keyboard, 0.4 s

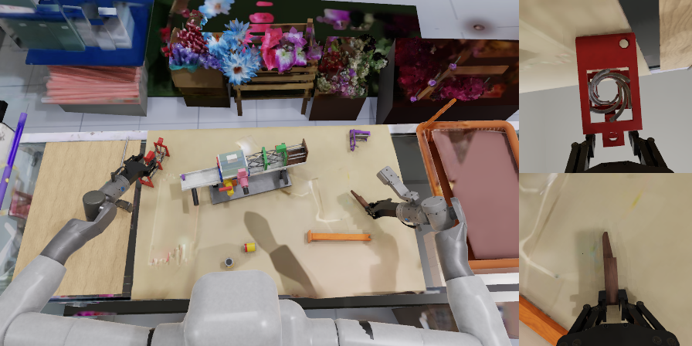R 355 1085 352, -41 84 35, 80 14 59, 14. L -379 1029 502, 29 51 81, -94 -1 34, 42. Camera 1125, -1 92 40, 100 1 0

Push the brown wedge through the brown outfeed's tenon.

R> a67 r1 s3 k9 e2 j17 x14
